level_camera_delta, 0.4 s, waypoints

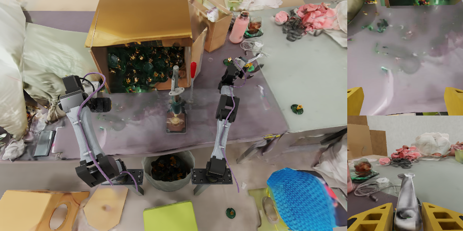R 472 863 872, 76 -12 64, 65 1 -76, 24. L -336 716 458, -1 85 52, 100 0 2, 75. Camera 1002, 1 87 49, 100 -1 0

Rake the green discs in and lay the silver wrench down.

R455503536500480498476 L500500500500500500501
